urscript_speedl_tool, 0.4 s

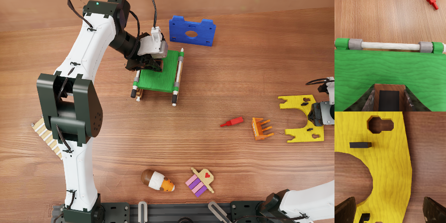R 453 741 234, 0 99 17, 100 0 4, 67. L -52 652 377, 66 74 -11, -16 0 -99, 26. Camera 786, -4 94 33, 100 4 0

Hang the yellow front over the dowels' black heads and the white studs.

speedl(in_tool([0.003, 0.003, 0.011, -0.01, 0.00, 0.00]), a=5) # right
rq_move(67) # right
speedl(in_tool([-0.004, 0.003, 0.006, 0.00, 0.00, 0.01]), a=5) # left
rq_move(255) # left
